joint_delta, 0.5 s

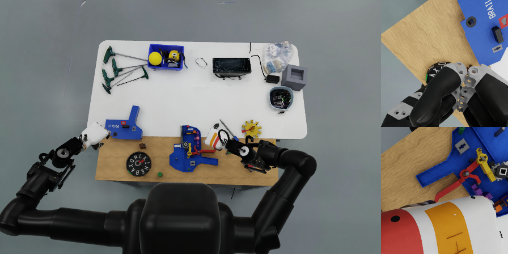R joints 83 -32 -38 94 -101 -17 -7, 351 -124 112, -22 12 -97, 53 84 -2, 26, tips -40 127 184, -43 175 202, -46 125 145, -65 132 133, -87 137 128. L joints -14 75 -47 -97 116 -6 -15, 339 372 187, -10 -18 -98, 87 -50 0, 22, tips 36 108 196, 39 166 208, 41 119 149, 61 124 139, 84 127 136. Camera 79 -25 1306, 29 1 -96, 4 -100 0

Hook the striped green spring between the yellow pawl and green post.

R443428483588508476281507t500500500i500500500l500500500 L500500500500500500500505t500500500i500500500m500500500
